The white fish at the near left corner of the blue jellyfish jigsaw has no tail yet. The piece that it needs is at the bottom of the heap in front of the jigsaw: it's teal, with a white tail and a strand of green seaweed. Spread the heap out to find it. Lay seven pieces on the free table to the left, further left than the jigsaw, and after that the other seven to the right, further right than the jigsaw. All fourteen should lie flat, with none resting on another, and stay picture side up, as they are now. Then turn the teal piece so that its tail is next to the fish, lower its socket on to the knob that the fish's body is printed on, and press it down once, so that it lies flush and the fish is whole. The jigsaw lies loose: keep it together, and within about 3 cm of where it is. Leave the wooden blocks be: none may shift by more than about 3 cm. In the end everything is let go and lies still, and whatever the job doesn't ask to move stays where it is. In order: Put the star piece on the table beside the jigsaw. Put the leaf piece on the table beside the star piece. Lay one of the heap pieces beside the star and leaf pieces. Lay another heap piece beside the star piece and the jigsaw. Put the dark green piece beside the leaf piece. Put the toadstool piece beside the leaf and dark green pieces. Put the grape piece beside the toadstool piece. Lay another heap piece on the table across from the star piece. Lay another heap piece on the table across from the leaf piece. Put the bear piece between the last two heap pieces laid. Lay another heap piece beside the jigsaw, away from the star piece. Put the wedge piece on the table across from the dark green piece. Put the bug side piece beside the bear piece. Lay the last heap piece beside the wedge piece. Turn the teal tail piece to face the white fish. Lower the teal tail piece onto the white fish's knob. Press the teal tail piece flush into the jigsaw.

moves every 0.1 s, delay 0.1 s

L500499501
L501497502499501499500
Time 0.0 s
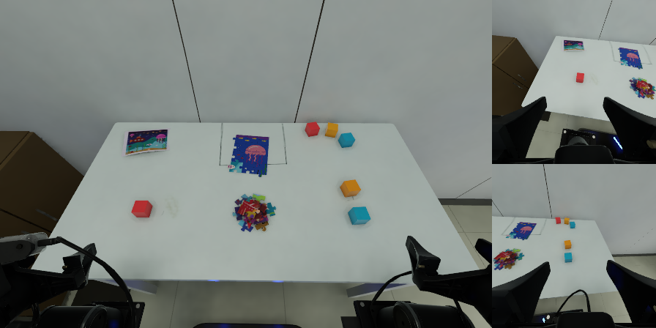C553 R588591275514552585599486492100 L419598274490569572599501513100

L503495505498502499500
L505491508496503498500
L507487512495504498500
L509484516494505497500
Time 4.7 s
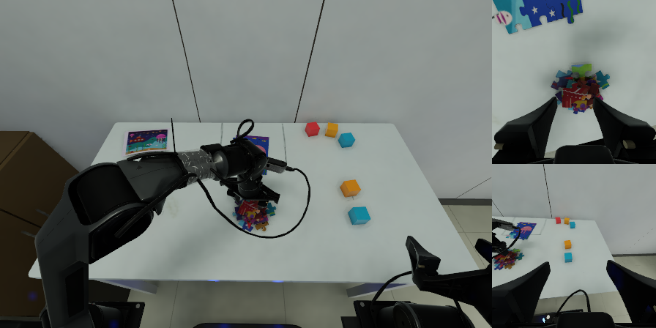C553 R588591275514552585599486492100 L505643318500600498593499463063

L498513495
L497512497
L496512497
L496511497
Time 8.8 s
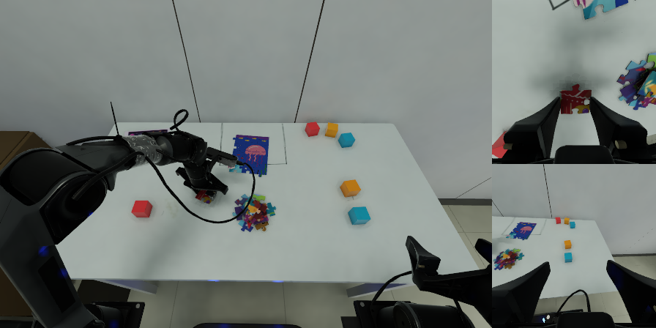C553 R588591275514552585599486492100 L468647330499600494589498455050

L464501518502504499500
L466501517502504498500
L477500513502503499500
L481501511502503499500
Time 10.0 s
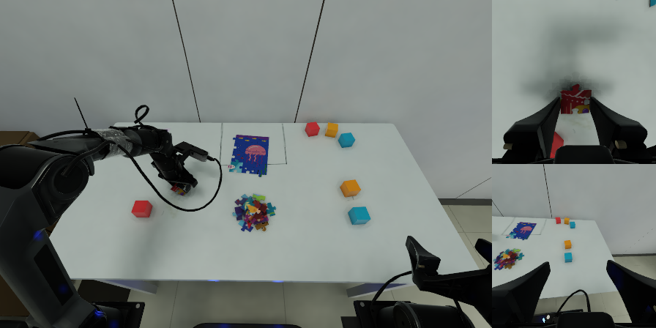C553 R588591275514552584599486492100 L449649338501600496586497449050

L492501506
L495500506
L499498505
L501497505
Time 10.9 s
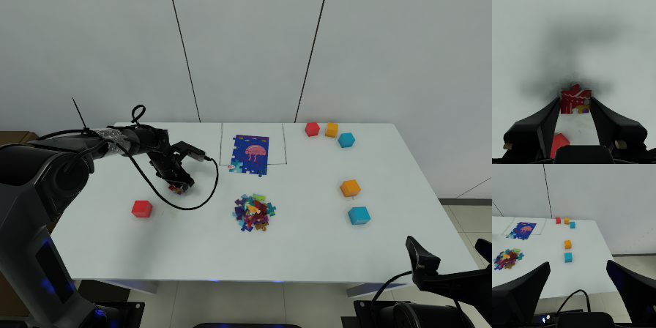C553 R588591275514552584599487492100 L447650340501600497585497447050

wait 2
L500503499
L500506500
L500509500
L500510499
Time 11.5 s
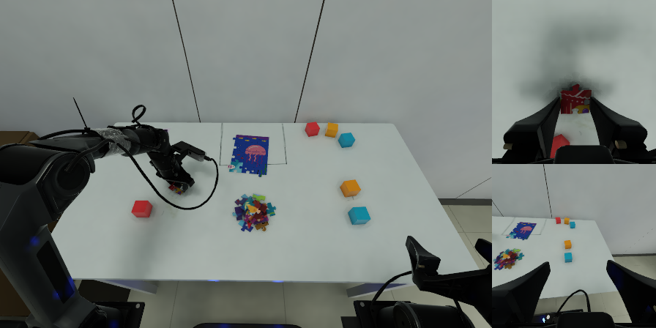C553 R588591275514552584599487492100 L447651339501600496585497447050

L500510500
L500510500
L500511498
L499512498
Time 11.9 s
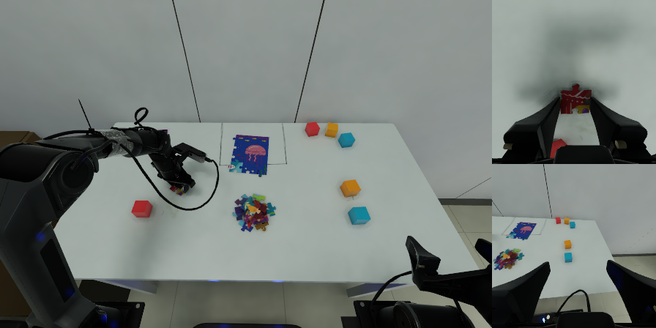C553 R588591275514552584599487492100 L447653340501600496585497447050

L500500500
L500500500
hold
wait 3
L501492499500500500515
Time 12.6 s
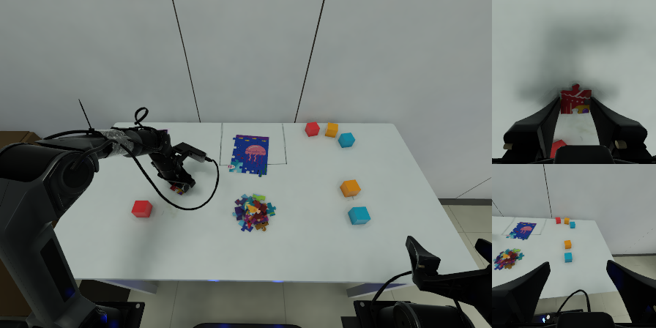C553 R588591275514552584599487492100 L447653340501600497585497447050

L503482498500500500515
L516472494500501500509
L530464491501502500500
L540469488501503500500
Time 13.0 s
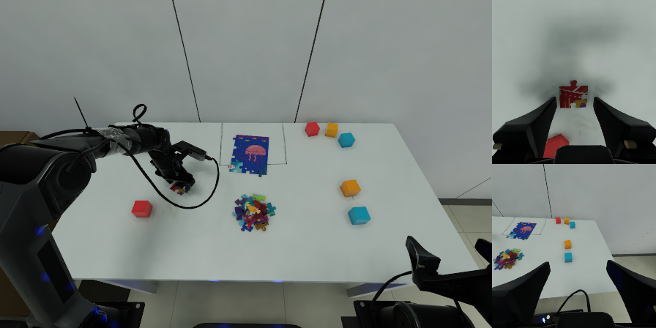C553 R588591275514552584599487492100 L450647339501600496585497447065

L544478486501503500500
L536486487
L536489487501502501500
L538490488
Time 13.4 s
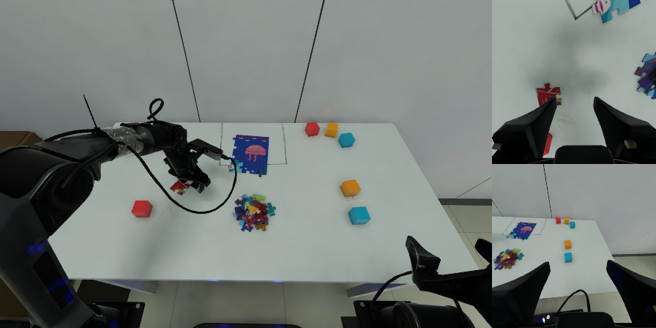C553 R588591275514552584599487492100 L463643334501600495583496445065

L535491489
L535493488502502501500
L536496487
L534497488
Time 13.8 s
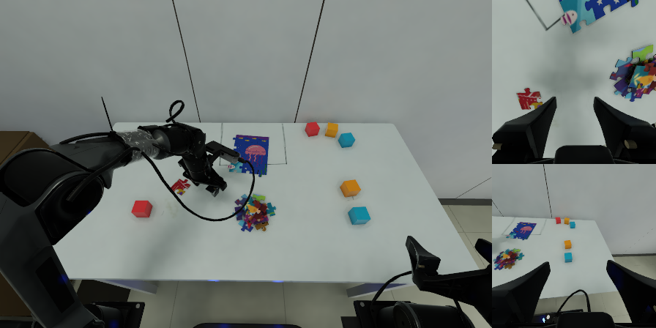C553 R588591275514552584599487492100 L476641330502600496582496443065

L535499488501502501500
L537500487
L533500488501503501500
L535500487501503501500
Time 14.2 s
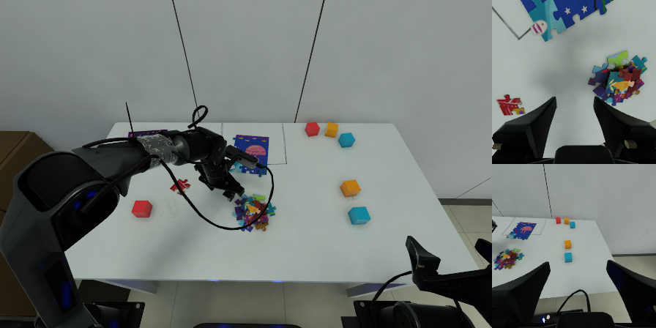C553 R588591275514552584599487492100 L488642326502600496581496442065

L534500488501503501500
L533500488
L522500492
L517500493501501502500
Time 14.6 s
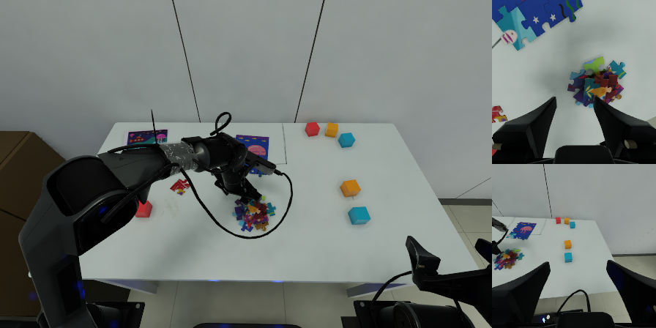C553 R588591275514552584599487492100 L498643322502600496580496440065

L515499494501502502500
L515499494501503501500
L514499494
L512499496
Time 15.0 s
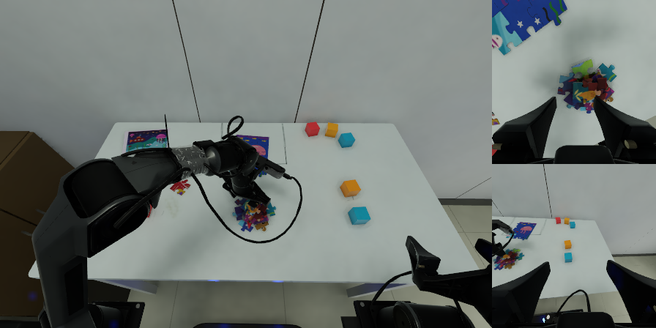C553 R588591275514552584599487492100 L503643321501600496579497438065

L510499496
L509498496501501501500
L509498496
L509498496501502501500
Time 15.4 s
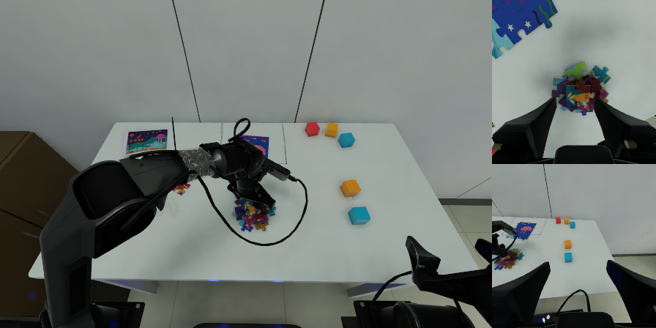C553 R588591275514552584599487492100 L506644320501600496578497438065

L507498497
L504498498
L502498499
L501498499
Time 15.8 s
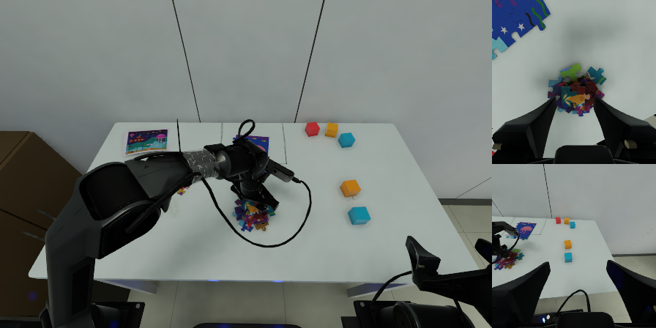C553 R588591275514552584599487492100 L507644319501600496578497437065

L501498499
L501498500
L500498500
hold
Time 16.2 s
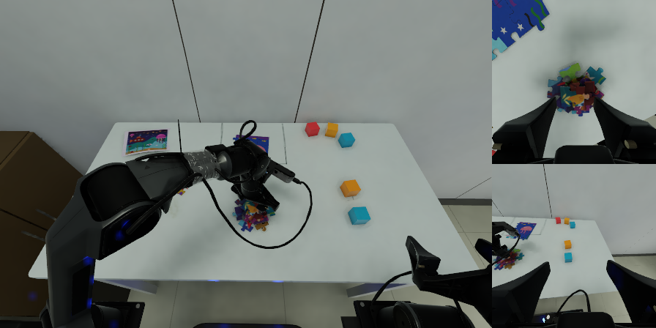C553 R588591275514552584599487492100 L508644319500600496577498437065

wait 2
L501503500
L500506499501499501500
L500508499
L500511499
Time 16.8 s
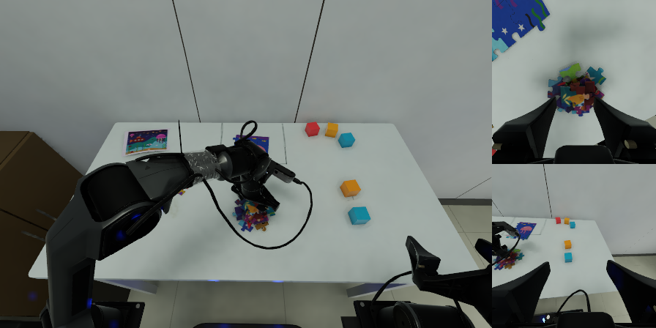C553 R588591275514552584599487492100 L508644319499600497578499437065

L499514499500499502500
L499515499
L499512498
L499509499
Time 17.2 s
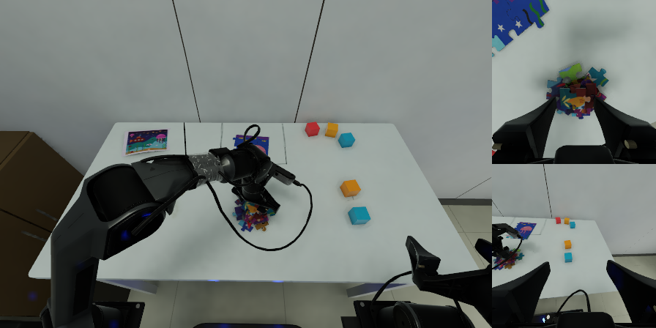C553 R588591275514552584599487492100 L508646319497600497578500438065

L499506499
L499506499
L499506499
L499506499
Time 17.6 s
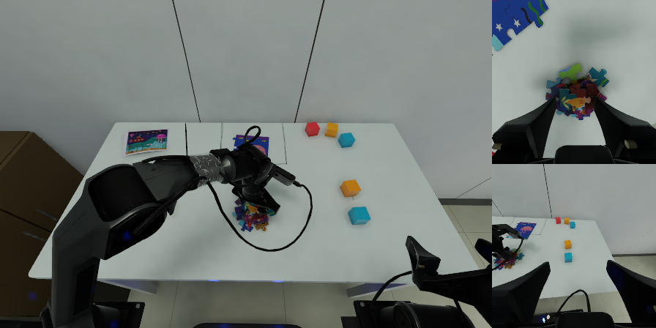C553 R588591275514552584599487492100 L508647319498600497578500438065

L499504499
L499503500
L500501500
hold
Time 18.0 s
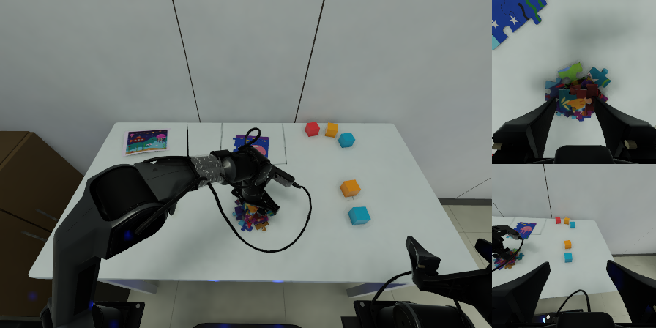C553 R588591275514552584599487492100 L507648318497600497578500438065

hold
hold
L500500500500500500485
L500500500500500500485
L500500500500500500492
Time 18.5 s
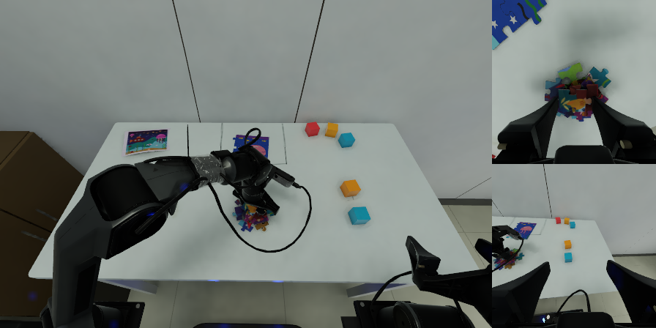C553 R588591275514552584599487492100 L507648318497600497578500438054

hold
hold
hold
L500500500500500500506
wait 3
L498497499
L497493499
L484490494500499500500
L470487489
L468487490501498500500
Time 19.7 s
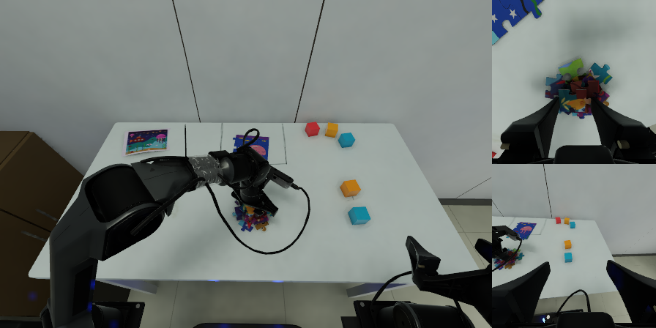C553 R588591275514552584599487492100 L504647315496600496578501438054

L466489492
L463491492
L466493492
L465494491501499498500
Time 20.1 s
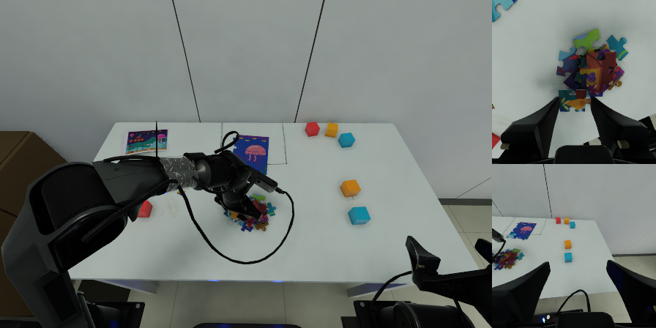C553 R588591275514552584599487492100 L492644311496600496580501439054

L463494490
L466495491
L466496491501499499500
L464496490
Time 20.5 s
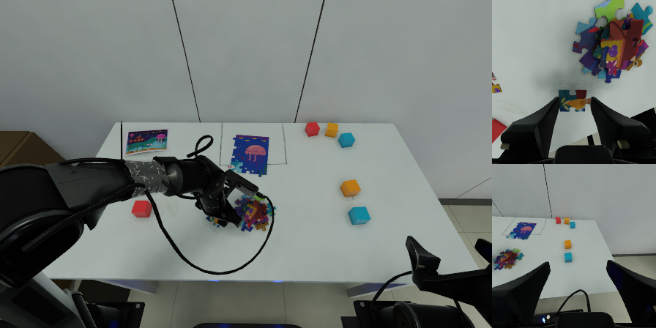C553 R588591275514552584599487492100 L480644307496600497580501440054

L467496491
L465497490
L463498489502499499500
L467499490
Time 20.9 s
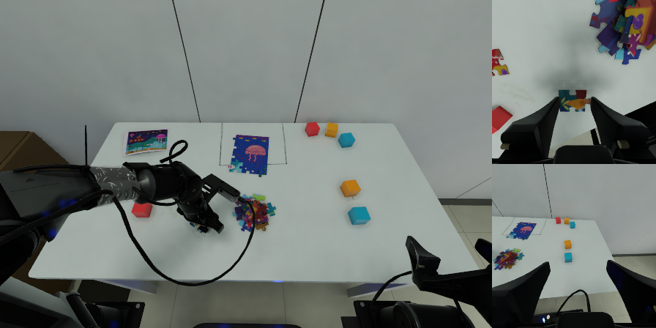C553 R588591275514552584599487492100 L468643303497600497581501441054

L466501490
L464502489
L467503490501499499500
L471507491
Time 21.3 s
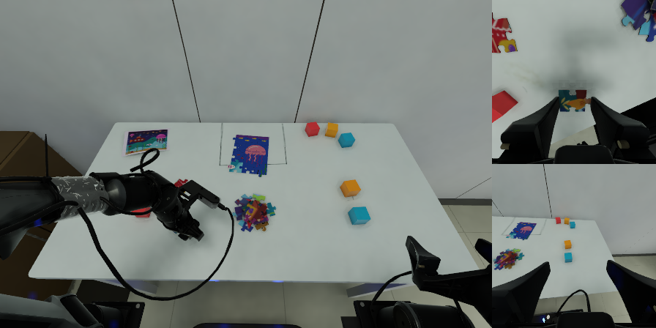C553 R588591275514552584599487492100 L456644299497600497582501442054

L477510494
L481511495
L485509497
L488507498
